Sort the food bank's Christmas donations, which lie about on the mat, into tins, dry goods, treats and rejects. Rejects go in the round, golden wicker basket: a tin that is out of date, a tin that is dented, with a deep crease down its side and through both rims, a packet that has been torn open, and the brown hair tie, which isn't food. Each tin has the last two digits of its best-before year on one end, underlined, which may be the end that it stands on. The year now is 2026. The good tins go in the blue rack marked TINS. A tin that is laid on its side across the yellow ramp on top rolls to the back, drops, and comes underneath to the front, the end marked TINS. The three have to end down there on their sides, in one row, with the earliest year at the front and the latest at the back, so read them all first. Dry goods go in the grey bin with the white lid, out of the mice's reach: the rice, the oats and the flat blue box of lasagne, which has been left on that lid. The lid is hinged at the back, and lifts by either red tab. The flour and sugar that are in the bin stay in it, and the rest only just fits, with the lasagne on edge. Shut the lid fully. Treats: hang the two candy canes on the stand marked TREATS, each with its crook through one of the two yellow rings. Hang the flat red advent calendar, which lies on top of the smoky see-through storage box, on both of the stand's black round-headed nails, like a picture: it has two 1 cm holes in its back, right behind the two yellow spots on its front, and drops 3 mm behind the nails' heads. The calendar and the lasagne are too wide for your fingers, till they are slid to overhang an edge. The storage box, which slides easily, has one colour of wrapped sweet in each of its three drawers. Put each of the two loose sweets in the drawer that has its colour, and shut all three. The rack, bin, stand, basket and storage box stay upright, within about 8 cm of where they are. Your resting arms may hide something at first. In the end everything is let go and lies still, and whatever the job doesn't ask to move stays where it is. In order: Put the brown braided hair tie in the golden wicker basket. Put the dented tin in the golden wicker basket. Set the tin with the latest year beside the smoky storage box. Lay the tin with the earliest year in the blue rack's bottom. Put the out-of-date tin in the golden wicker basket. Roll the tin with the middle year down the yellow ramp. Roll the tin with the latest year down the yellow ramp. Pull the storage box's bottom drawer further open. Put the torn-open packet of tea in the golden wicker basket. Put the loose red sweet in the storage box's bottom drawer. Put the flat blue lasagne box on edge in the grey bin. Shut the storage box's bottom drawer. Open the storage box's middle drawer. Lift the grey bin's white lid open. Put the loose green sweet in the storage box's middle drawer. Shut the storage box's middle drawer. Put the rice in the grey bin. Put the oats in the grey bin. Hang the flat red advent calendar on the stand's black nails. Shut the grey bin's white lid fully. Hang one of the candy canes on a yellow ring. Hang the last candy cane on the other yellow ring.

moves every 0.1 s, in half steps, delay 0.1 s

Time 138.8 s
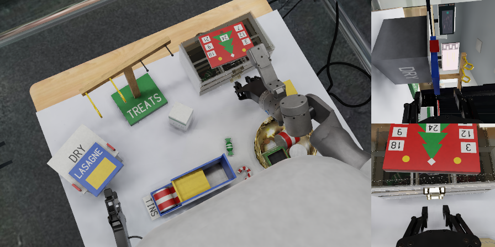C575 R540738346468573560589501546026e608657249 L455724268469503595499400503057e480656158

R505492504
R505498504
R505498504
R505498504
